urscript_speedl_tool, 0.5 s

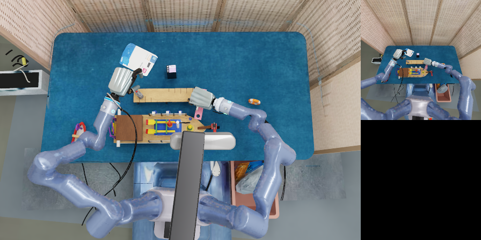R 84 1268 306, -7 100 0, -98 -7 20, 7, tips -31 89 126, -28 121 127, -28 83 92, -42 84 79, -72 98 93. L -169 1091 344, 66 74 15, 28 -43 86, 30, tips 17 80 124, 14 133 126, 15 85 84, 29 85 71, 58 99 87. Camera 1422, 0 99 17, 100 0 0

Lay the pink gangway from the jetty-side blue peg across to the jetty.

speedl(in_tool([0.008, 0.047, 0.035, 0.03, -0.02, -0.11]), a=5) # right
rq_move(255) # right
set_thumb([0.000, 0.000, 0.000]) # right
set_index([0.000, 0.000, 0.000]) # right
set_middle([0.000, 0.000, 0.000]) # right
set_ring([0.000, 0.000, 0.000]) # right
set_little([0.000, 0.000, 0.000]) # right
speedl(in_tool([0.000, 0.000, 0.000, 0.00, 0.00, 0.00]), a=5) # left
rq_move(161) # left
set_thumb([0.000, 0.000, 0.000]) # left
set_index([0.000, 0.000, 0.000]) # left
set_middle([0.000, 0.000, 0.000]) # left
set_ring([0.000, 0.000, 0.000]) # left
set_little([0.000, 0.000, 0.000]) # left
